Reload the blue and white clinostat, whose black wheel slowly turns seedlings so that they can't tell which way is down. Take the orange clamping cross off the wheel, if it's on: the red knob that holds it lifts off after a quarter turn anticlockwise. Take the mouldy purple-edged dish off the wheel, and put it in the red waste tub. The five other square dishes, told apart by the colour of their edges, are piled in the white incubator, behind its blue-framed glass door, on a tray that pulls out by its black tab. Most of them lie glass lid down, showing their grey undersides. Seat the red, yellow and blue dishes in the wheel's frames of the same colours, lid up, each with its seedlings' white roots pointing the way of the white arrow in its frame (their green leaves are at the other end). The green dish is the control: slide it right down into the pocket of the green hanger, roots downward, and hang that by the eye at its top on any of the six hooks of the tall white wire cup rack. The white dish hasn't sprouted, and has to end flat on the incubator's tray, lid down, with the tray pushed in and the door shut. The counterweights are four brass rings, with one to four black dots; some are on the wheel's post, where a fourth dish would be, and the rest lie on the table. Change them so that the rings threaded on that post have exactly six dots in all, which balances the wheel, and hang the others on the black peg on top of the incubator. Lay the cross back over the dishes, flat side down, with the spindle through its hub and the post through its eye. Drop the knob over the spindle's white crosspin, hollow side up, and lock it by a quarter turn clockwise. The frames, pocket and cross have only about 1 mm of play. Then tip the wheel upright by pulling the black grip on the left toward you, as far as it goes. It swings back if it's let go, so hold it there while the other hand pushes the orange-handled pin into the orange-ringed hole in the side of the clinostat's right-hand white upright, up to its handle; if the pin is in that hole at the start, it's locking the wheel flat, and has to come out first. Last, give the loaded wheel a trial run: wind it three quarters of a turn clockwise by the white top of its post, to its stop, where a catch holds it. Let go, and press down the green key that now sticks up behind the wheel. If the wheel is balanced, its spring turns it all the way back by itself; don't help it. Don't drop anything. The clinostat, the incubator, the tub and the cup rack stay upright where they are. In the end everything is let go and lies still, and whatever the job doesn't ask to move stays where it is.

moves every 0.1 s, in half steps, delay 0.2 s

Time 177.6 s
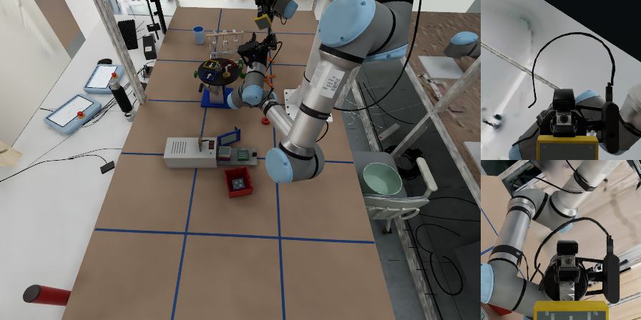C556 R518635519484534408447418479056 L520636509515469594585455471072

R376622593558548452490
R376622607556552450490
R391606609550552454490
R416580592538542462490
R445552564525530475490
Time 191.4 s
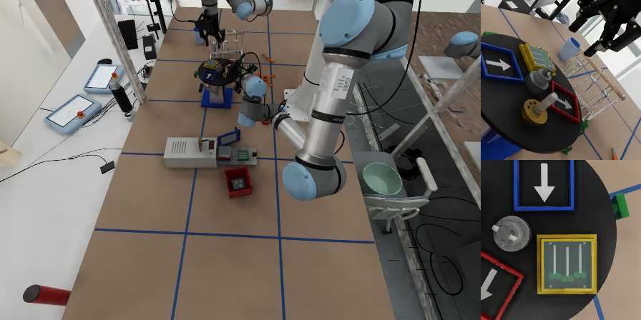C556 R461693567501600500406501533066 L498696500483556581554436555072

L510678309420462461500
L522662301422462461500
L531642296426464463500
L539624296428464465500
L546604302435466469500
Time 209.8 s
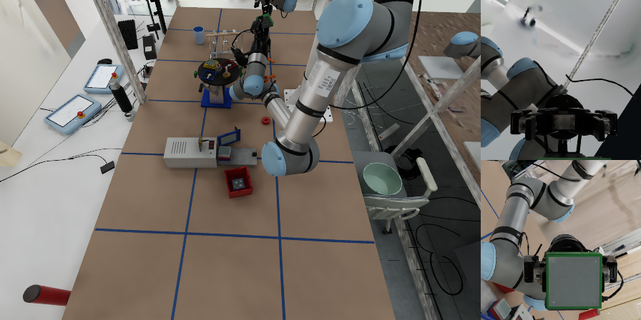C556 R518633532476535410449416481072 L522633519515469594449416480056

R531484469518526505500
R531484469516528505500
R531484471516528505500
R531486471516526505500
R529486473516524505500
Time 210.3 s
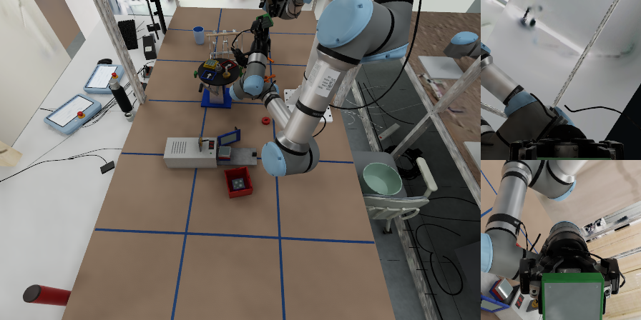C556 R523631527462542418448416481072 L522633519515469594449416480056

R525488479512520505500
R523488479512518503500
R521490481510518504500
R521490481510516504500
R519490483510516504500
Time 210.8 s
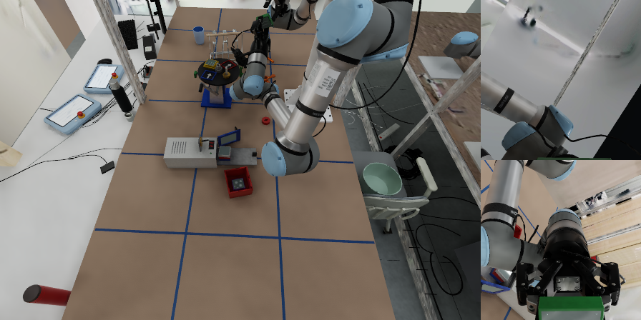C556 R526629523452547426448417481072 L522633519515469594449416481056

R517490485508514504500
R515492487508512502500
R507496488504508502500
R503500488502506500500
R497504488
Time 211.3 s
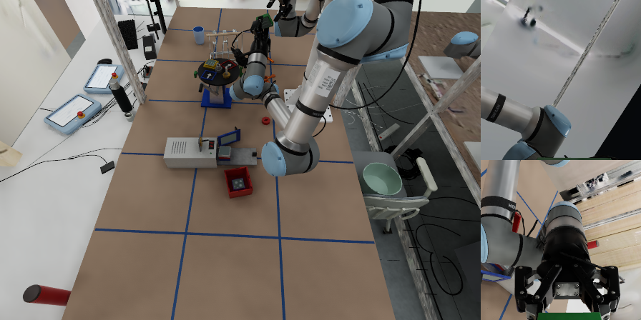C556 R529628521446549432448417481072 L522633519515469594449416481056

R495506488
R496508490
R494506492
R494506492
R494506492
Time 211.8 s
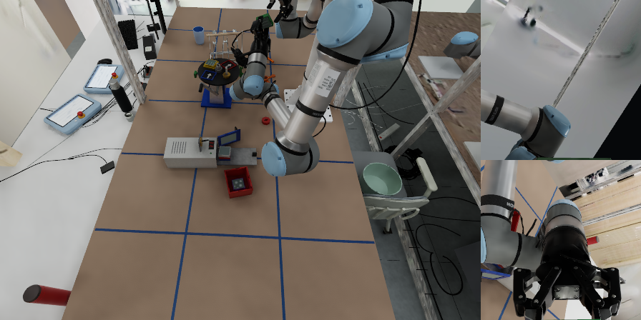C556 R528628519445549433448417481072 L522633519515469594449416481056

R496506494
R496506494
R496506496
R496506496
R496506496
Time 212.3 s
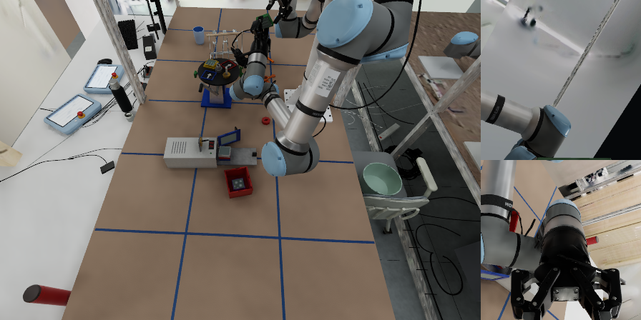C556 R527629518445549433448417482072 L522633519515469594449416481056

R496506494
R496506494
R496506494
R496506494
R496506496
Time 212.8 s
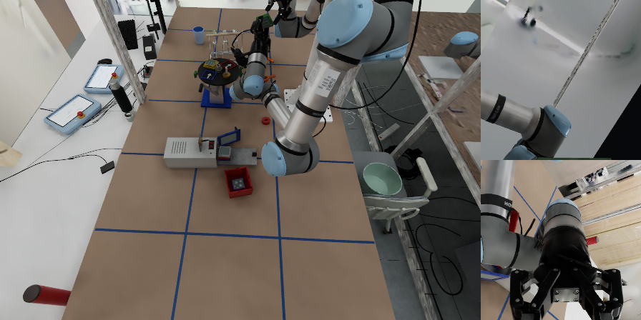C556 R527629517445549433448417482072 L522633519515469594449416481056

R496504496
R498504498
hold
hold
hold
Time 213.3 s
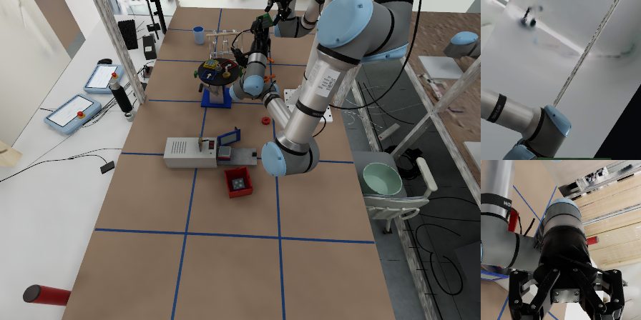C556 R526630517445549433448417482072 L522633519515469594449416481056

R500502500502500500460
R500502500502500500460
R500500500502500500460
hold
R500498500500500500460
R500498500500500500460
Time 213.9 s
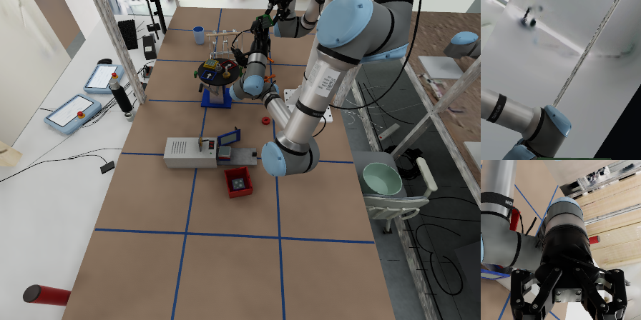C556 R526630517445550433448417481056 L522633519515469594449416480056

R500498500498500500460
hold
hold
hold
hold
hold
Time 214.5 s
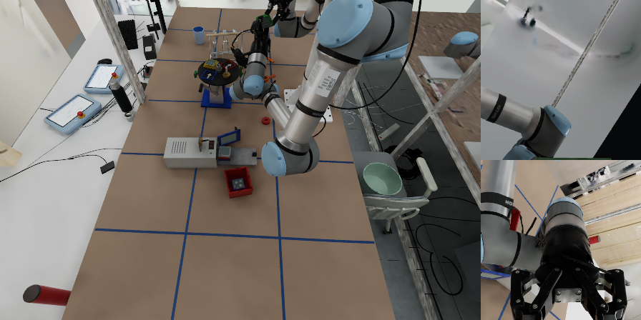C556 R526630517445550433448417481056 L522633519515469594449416480056

hold
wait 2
L500502500498500500516
L500502500498500500516
L500502500498500500516
L500502500498500500516
